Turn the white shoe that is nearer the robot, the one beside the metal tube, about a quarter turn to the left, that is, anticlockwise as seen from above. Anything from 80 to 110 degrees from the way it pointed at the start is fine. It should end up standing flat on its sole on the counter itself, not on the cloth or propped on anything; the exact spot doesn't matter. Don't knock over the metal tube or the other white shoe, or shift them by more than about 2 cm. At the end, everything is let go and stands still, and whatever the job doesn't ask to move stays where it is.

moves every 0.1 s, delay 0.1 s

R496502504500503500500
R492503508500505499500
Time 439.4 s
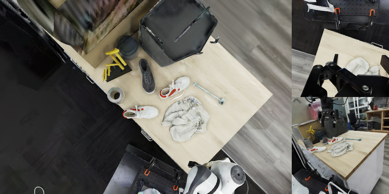C585 R570797174478596482412488546088e511706096

R482507519499511499500
R473511528499515498500
R474512528500514498500
R471514530500514497500
R470515531500515497500
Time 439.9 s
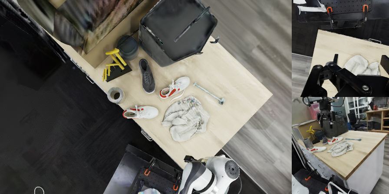C585 R564800181477596483417490555088e511705098

R467515534500516497500
R475512526500512498500
R474513526500513498500
R473514528500514498500
R469515533500515498500
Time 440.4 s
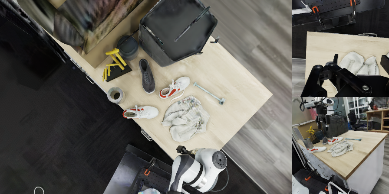C585 R554804191477596486426493567088e511705101

R475513526500512499500
R474514527500512499500
R473515528500514499500
R469516532500515498500
R475513525500512498500
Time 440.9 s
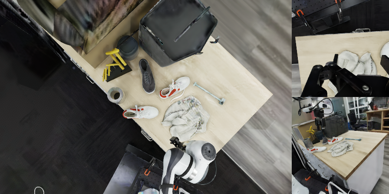C585 R545808200477597488435494576088e511705105

R474514526500512498500
R473515528500514499500
R469516532500516499500
R475513526500512499500
R474514528500512499500
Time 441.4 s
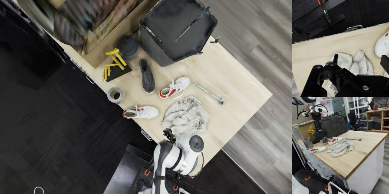C585 R535813210478597491447496585088e512705110

R473514531500514499500
R470515535500515499500
R476512529500512499500
R475513530499512499500
R474514533499514499500
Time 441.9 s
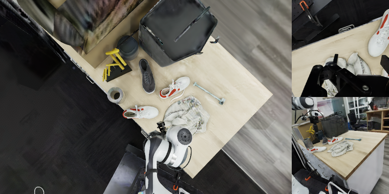C585 R525819220480598494460498591088e513705117

R470517537500515499500
R475514530500512500500
R475516530499512500500
R474517532499514500500
R471519536500515499500
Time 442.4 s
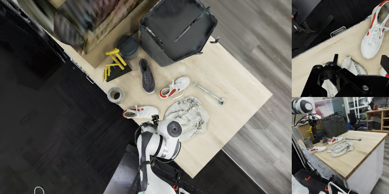C585 R516825229481598496473499596088e514707125

R477515529500512499500
R477518529499511499500
R478521530499511498500
R477523532499512498500
R480520528499510498500
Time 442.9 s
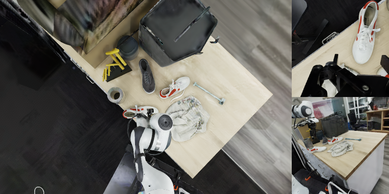C585 R507831238481598498487499599088e515709134

R482520525499507498500
R486518522500506499500
R488516520500505499500
R490514518500504499500
R491512516500503499500
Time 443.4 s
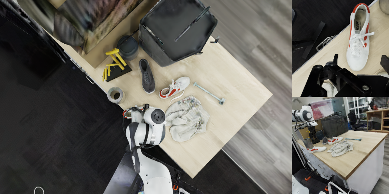C585 R500838245481598499494500600088e516713143

R492509514500503499500
R494506511500503499500
R495506510
R496506509
R495508509
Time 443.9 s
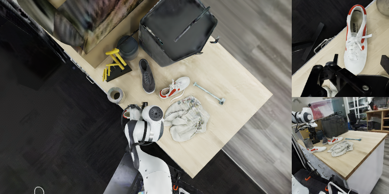C585 R498841247481598498496501600088e516715147

R495508509
R496506508
R497504507
R499502506
R499501506
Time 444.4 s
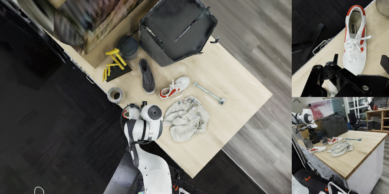C585 R497843249481598498496501600088e516716149

R499500504
R499500503
hold
hold
hold
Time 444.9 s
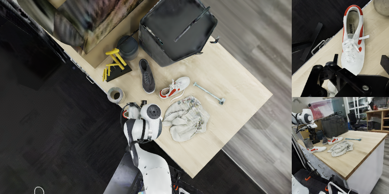C585 R497844250482598499497501600088e516716149

hold
R501507501
R501513502
R500526503
R499537504
R497544503
R495546502
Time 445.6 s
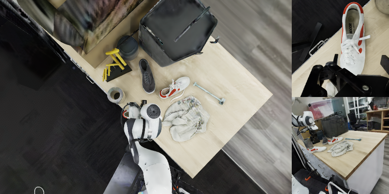C585 R497850251482598499497500600088e517719153

R495545501
R495542502
R496538502
R498534502
R499529502
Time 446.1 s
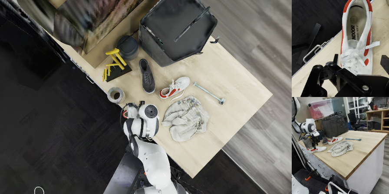C585 R493867250481598499497501600088e517726162

R500526502
R501521502
R502517502
R503513502
R504509502
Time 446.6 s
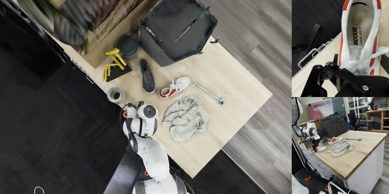C585 R492875251481598499497501600088e517731167

R504506501
R504504501
R505502500500500498460
R505501500500500498460
R505501500500500498460
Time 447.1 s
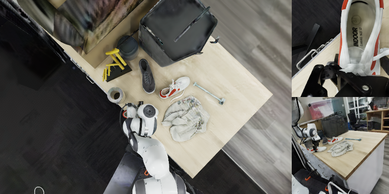C585 R491877251481598499497501600081e517732169

R505501501501500499460
R505502500501500499460
R505502501501500499460
R505502501501500499460
R505502501
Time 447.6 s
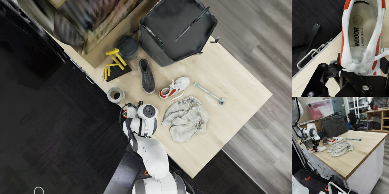C585 R491877251481598499497501600075e517732168

R505502501
R505502501
R505502501
R505499501
R505496501
R505487501
R505479501
R505475500
R505472498
R504476496
R504480493
R503485490
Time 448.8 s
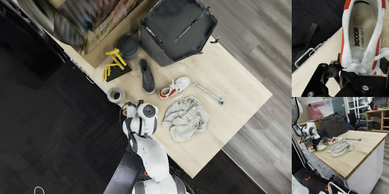C585 R492874253482598501497498600075e517731167

R503487489
R503488489
R503488489
R503489490
R503491492
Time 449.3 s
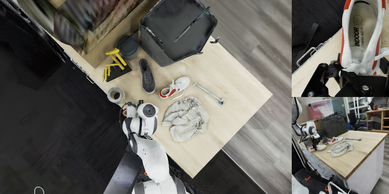C585 R492872253482598501497499600075e516730166

R502495494
R501498497
hold
R500503501
R500503502
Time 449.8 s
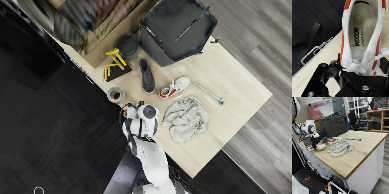C585 R493869250483598499498500600075e516727164

R500502502
R499502503
R499502503
R499502503
R499502503
R500502503
R501502502500495500490
R502502500500491500490
R504502498500485500490
R506501496499480500490
R509501495499476500490
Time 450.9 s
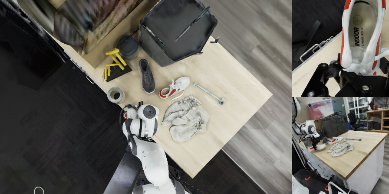C585 R493870250483598499490500600075e516727164

R510500495499474500490
R510500496500473500490
R510500496500473500490
R509500496500472500490
R509500496499472500490
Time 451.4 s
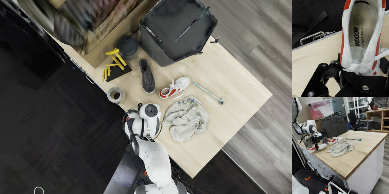C585 R496870247484598493457500590074e518727164

R509500497499472500490
R509500498499472500490
R510501498500473500490
R510501499500473500490
R511502499500473500490
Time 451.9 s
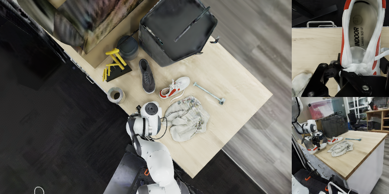C585 R499870244487598488431500573074e520727164

R511503499500472499490
R511503499500472499490
R510504500499472500490
R510504500499472500490
R511505501500473500490
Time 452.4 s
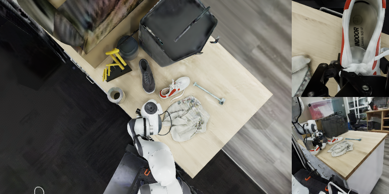C585 R502871242492598485411500545074e522728164

R511505502500473500490
R511505501500473500490
R511505502500472499490
R511505502500472499490
R509505503500477499490
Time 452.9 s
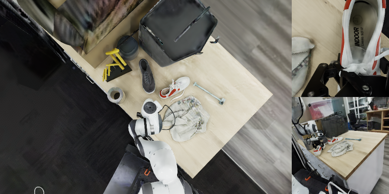C585 R506873241498598483400500509074e523729165

R507506503500482500490
R505507504500489500490
R504509505500493500490
R503509506500496500490
R502509507
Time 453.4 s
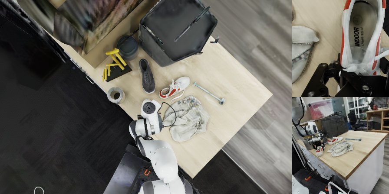C585 R508876240501598482400500492074e524731166

R502507505
R502505503
R502505503501498499514
R502505503501498499513
R502505503501498499513
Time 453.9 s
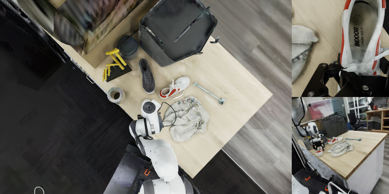C585 R508877240501598481400499491077e524732167

R502505503501499499508
R501505503
R501504503
R500503504
R499502504
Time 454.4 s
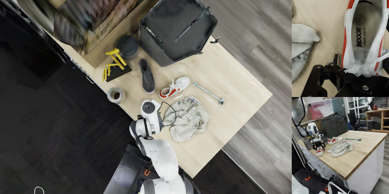C585 R509878240502598481401500489087e525732167

R499501503
R498500502
hold
R500495498
R501490496
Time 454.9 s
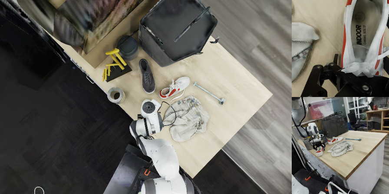C585 R508878241502598482401500490087e525732168

R503480497
R505470498
R506457499
R506447499
R503437498
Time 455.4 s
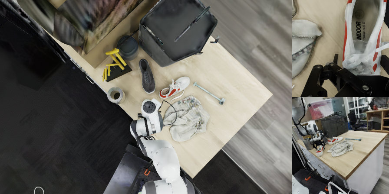C585 R509873243502599484400500491087e526730165

R501432499498498501500
R499433498497498501500
R499436497497498501500
R499448495497498501500
R498458494497498502500
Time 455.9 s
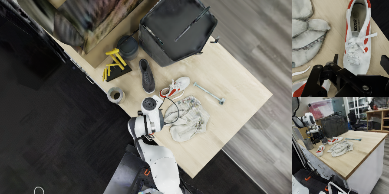C585 R510854247503599485400502492087e523723158

R498473491497498502500
R498484490497498502500
R498491489497498502500
R498493489496498503500
R498493489496498503500
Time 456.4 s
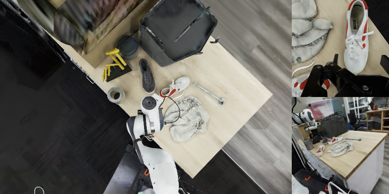C585 R510845248504599485400503492087e522720154

R498493490497498503500
R498493492498498502500
R499493495
R500495496
R500498497
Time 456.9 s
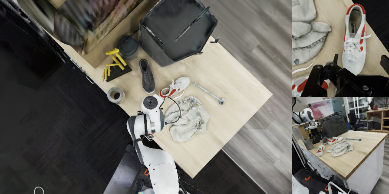C585 R509843246501598483401500490087e522720154

R500501498
R500502498
R500503498
R500502499
hold
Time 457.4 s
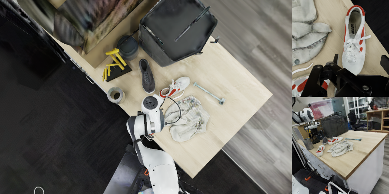C585 R509843245501598482401500490087e522719153

hold
hold
hold
hold
hold
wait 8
